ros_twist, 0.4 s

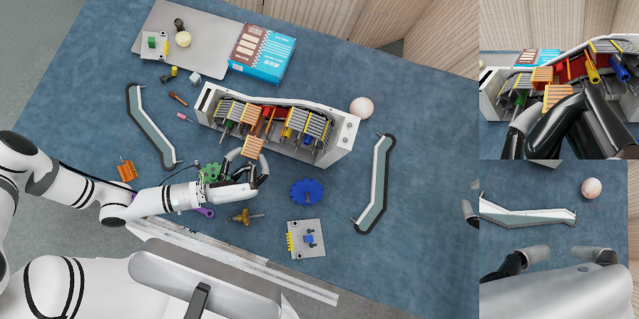R 349 -408 218, 44 40 -80, 88 -1 47, 24, tips 3 99 120, -8 122 145, -14 81 85, -30 80 74, -46 82 66. L 303 25 144, 94 -2 -35, -2 -100 1, 38, tips 9 92 127, 27 126 146, 22 86 74, 40 82 70, 57 84 62. Camera 138 -5 751, 24 8 -97, 33 -94 1

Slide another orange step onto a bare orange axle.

right_twist: {linear: {x: 0.000, y: 0.000, z: 0.000}, angular: {x: 0.00, y: 0.00, z: 0.00}}
right_gripper: {position: 0.030}
right_thumb: {thumb_x: 0.000, thumb_y: 0.000, thumb_z: 0.000}
right_index: {index_x: 0.000, index_y: 0.000, index_z: 0.000}
right_middle: {middle_x: 0.000, middle_y: 0.000, middle_z: 0.000}
right_ring: {ring_x: 0.000, ring_y: 0.000, ring_z: 0.000}
right_little: {little_x: 0.000, little_y: 0.000, little_z: 0.000}
left_twist: {linear: {x: 0.018, y: 0.000, z: -0.001}, angular: {x: 0.02, y: 0.00, z: -0.04}}
left_gripper: {position: 0.000}
left_thumb: {thumb_x: 0.000, thumb_y: 0.000, thumb_z: 0.000}
left_index: {index_x: 0.000, index_y: 0.000, index_z: 0.000}
left_middle: {middle_x: 0.000, middle_y: 0.000, middle_z: 0.000}
left_ring: {ring_x: 0.000, ring_y: 0.000, ring_z: 0.000}
left_little: {little_x: 0.000, little_y: 0.000, little_z: 0.000}
